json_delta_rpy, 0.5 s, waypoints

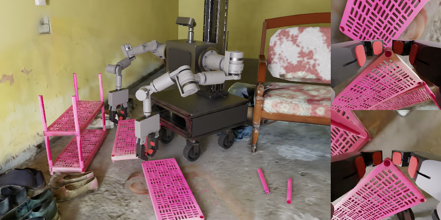R 325 -522 113, 5 -4 -100, -96 -28 -4, 3. L 417 123 115, 1 1 -100, 97 23 1, 2. Camera 1239 1547 1042, -52 -78 -34, -83 56 0

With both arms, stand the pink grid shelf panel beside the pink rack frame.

{"right": {"position": {"x": -101.9, "y": -136.1, "z": -12.0}, "rotation": {"roll": 0.1, "pitch": -0.1, "yaw": -8.7}, "grip": 0.00}, "left": {"position": {"x": 4.2, "y": -163.3, "z": -15.9}, "rotation": {"roll": -7.6, "pitch": -8.6, "yaw": -8.5}, "grip": 0.00}}
